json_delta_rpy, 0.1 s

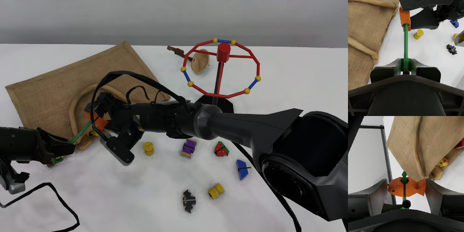R 354 196 145, 30 84 -44, -14 -42 -90, 58. L 282 261 133, 30 -61 -73, -61 -71 35, 18. Camera 4 1 698, 54 4 -84, 3 -100 -2

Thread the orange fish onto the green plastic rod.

{"right": {"position": {"x": -0.8, "y": 0.6, "z": 0.1}, "rotation": {"roll": -0.1, "pitch": 0.0, "yaw": 0.2}, "grip": 0.78}, "left": {"grip": 0.01}}
